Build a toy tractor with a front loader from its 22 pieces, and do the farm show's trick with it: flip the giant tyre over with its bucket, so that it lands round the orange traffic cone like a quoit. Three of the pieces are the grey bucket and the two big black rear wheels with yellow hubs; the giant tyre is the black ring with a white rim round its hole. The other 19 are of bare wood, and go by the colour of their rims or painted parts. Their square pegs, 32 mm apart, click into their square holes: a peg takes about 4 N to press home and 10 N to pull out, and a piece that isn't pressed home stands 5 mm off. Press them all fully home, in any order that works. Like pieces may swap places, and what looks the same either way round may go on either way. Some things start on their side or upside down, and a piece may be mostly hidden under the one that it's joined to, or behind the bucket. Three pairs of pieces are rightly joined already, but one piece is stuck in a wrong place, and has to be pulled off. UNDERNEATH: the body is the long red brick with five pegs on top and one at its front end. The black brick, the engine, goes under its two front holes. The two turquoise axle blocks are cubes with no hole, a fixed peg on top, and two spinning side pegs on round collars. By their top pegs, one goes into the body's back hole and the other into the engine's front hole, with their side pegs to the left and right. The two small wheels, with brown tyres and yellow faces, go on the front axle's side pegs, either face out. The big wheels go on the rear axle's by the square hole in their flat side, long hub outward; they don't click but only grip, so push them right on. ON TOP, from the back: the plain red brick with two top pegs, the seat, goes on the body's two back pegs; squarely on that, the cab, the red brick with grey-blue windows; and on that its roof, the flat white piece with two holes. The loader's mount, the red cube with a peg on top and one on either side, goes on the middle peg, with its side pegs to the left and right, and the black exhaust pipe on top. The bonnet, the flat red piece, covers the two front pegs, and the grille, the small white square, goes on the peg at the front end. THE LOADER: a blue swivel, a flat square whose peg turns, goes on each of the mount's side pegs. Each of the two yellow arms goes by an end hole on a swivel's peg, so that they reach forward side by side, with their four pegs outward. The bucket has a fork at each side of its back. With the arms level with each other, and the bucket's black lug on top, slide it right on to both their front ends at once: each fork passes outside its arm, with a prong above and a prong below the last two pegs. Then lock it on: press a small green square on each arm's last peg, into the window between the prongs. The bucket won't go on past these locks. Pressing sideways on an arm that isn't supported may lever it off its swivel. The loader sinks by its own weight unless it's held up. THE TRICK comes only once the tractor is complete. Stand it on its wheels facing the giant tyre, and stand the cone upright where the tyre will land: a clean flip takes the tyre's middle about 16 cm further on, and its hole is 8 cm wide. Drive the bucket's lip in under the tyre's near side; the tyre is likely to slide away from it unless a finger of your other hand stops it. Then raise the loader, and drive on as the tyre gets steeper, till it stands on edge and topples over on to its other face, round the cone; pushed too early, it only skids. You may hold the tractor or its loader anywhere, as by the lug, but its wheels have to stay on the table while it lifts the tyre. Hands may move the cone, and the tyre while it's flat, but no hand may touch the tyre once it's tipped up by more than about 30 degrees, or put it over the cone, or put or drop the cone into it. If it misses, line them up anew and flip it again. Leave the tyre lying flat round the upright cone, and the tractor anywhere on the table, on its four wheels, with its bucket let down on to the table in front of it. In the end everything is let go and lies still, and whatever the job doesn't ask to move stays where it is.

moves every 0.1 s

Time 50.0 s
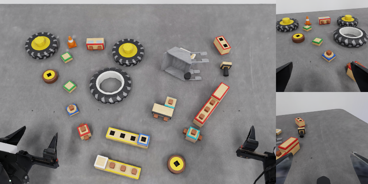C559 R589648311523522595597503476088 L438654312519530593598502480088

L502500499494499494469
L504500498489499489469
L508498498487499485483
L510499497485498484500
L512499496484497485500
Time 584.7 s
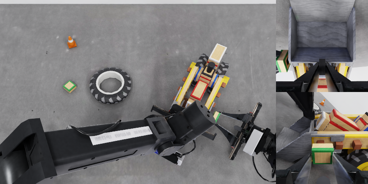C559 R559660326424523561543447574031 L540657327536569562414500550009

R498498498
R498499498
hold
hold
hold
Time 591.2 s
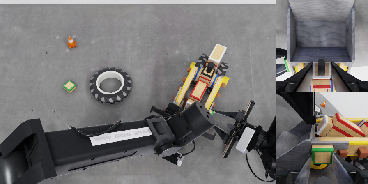C559 R555660327423523560542448574031 L539656327535569563413500549027

L490486488499497500530
L487484484497494500530
L475488490495488501517
L465492498493483501500
L460497505493481500500
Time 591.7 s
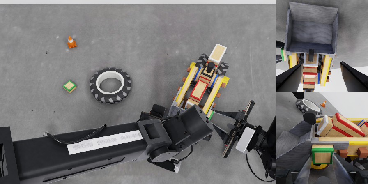C559 R555660327423523560542448574031 L530649322526572564407502536057

L459499510494481500500
L469501507495486500500
L470503507495487500500
L466504509495486500500
L468504510495487500500
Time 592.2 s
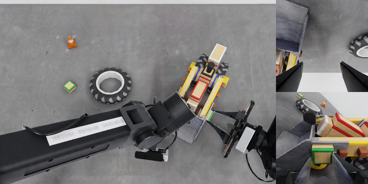C559 R555660327423523560542448574031 L516649327513576564401504515057

L468504510496487500500
L466505511496486500500
L467505511496487500500
L467505511496487500500
L465506512496486499500
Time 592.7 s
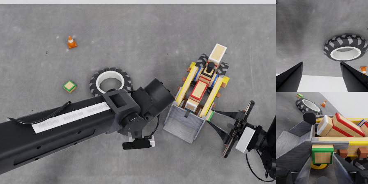C559 R555660327423523560542448574031 L501650333500579561400505494057

L467506511495487499500
L468507511495487499500
L467508511495487499500
L469508511496487499500
L469509511496487499500
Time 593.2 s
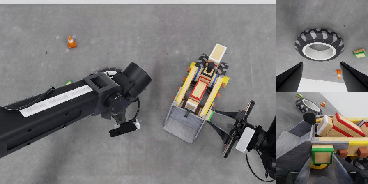C559 R555660327423523560542448574031 L484653341486582556405505469057

L468510512496487499500
L469511511495487499500
L469512511495487499500
L469513512496487499500
L471512512496487499500
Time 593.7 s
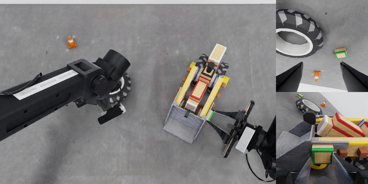C559 R555660327423523560542448574031 L468657348475584548414504449057

L472512513496487499500
L471513513496486499500
L473514511496487499500
L478514508496489499500
L483513507497490499500
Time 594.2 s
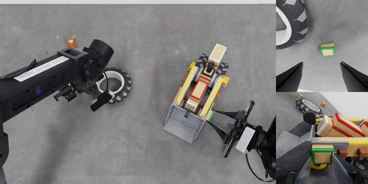C559 R555660327423523560542448574031 L455662355467585540426503433057

L486512505497491499500
L489511504497493499500
L491509502497494499500
L495507500498496499500
L496507499498497499500
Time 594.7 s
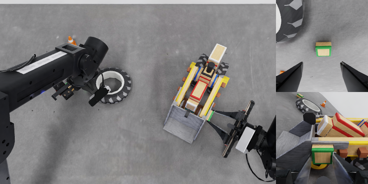C559 R555660327423523560542448574031 L451665358464586536433502426057

L497508500498498499500
L496510501498497499500
L497510501498497499500
L497509502498497499500
L498507501
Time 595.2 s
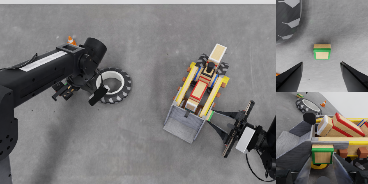C559 R555660327423523560542448574031 L449668359462586534435501424057

L499505499
L500504499
L500503499
L500503498
L500504498
L501503498
L500502499
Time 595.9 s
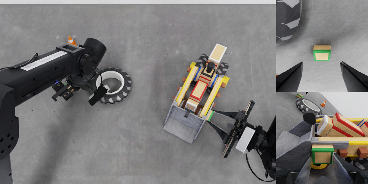C559 R555660327423523560542448574031 L449669359462587533436501423057

hold
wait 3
L498506502
L496511504500499500500
L496510504
L497508503
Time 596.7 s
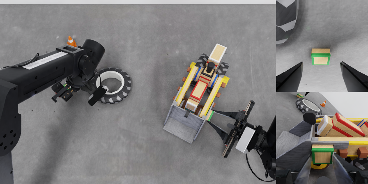C559 R555660327423523560542448574031 L447672359462587531437500422057

L497507503
L497508503
L497507503
L498507503
L497508503
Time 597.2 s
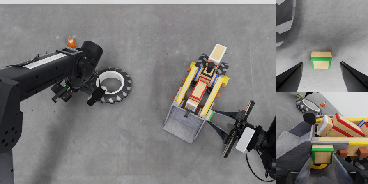C559 R555660327423523560542448574031 L446675361462587532437501422057

L498506502
L499503501500500500460
L500501501500500500460
L500501501500500500460
L500500501500500500470
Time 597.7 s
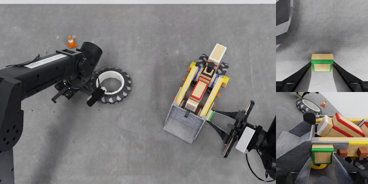C559 R555660327423523560542448574031 L445676361462587531437501422030

L500501500500500500470
L500501500500500500470
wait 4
L500493500
L500485499
L506478499500501492490
L512473498500502484490
L519476498499502480490
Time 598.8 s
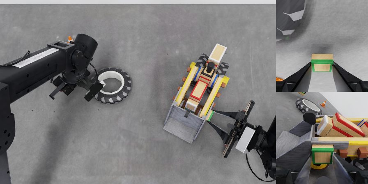C559 R555660327423523560542448574031 L448669361474591531437509423030

L525482496498503480490
L530488494497503480490
L532488494497503479490
L534488495498503479490
L535489495498503479490
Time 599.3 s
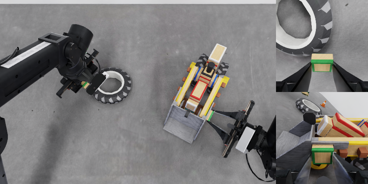C559 R555660327423523560542448574031 L460665359502596527438523424030

L537490495497503479490
L539490496497503479490
L540491495497504479490
L540493495496504479490
L541494494495504479490
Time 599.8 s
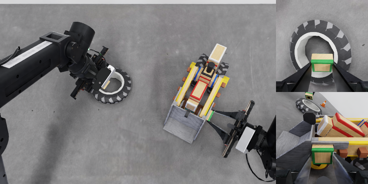C559 R555660327423523560542448574031 L476662357533592520445537425030

L542494494495505479490
L542494494495505479490
L542494493495506479490
L542494492494506480490
L543494492494507480490
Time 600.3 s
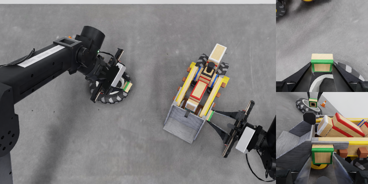C559 R555660327423523560542448574031 L494662353561578508451546426030

L543494492493507480490
L542494491493507480490
L527494494496505487490
L526493494496505488490
L529493493495506487490
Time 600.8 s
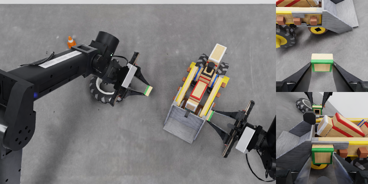C559 R555660327423523560542448574031 L512661349580560493456551426030

L525495493495505488490
L521496493496505490490
L520494493497504491490
L518495493497504492490
L515496495497504493490
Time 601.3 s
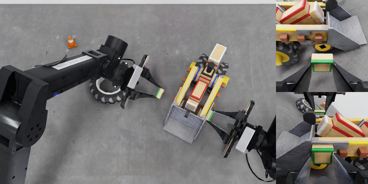C559 R555660327423523560542448574031 L520661347586549486458552426030

L511497496497503494490
L509496496498502496490
L509495496499501497490
L509497495
L509497495
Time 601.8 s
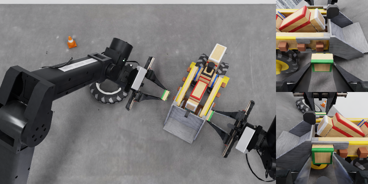C559 R555660327423523560542448574031 L524661345588544482459552426030

L508497496499501498490
L505497498
L503497498
L502498498
L502498499
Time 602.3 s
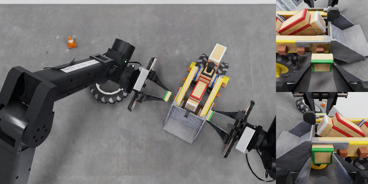C559 R555660327423523560542448574031 L526661344588544482459553426030

L502498499
L502498498
L501498499
hold
hold
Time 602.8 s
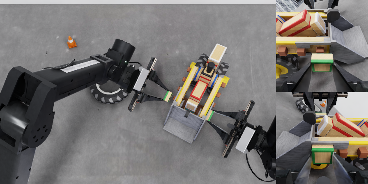C559 R555660327423523560542448574031 L526660344588543481459552426030

hold
L502498500499501499490
L504498501499502498490
L504499499
L503501497
L503501498
